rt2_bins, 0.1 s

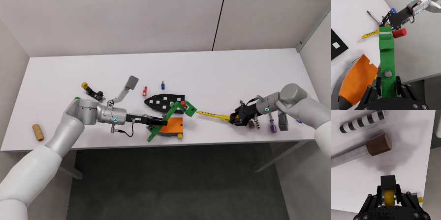R 541 -272 45, 11 50 -86, -97 24 1, 24. L 492 10 127, 2 -93 -36, -58 -30 76, 26. Camera 147 -7 867, 47 1 -88, 0 -100 -1

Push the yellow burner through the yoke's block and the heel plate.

0 121 129 126 129 127 141 255 131 128 125 147 109 113 255
